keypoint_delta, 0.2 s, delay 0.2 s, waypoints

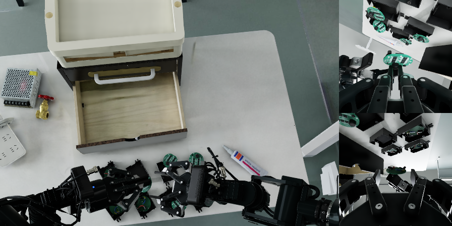R -37 925 107, -83 53 16, -19 0 -98, 61. L -67 921 116, 87 38 31, -45 38 81, 11. Camera 1048, 0 95 32, 100 0 0

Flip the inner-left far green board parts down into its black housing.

R497502501500501503498500494 L500500500504495491495503508
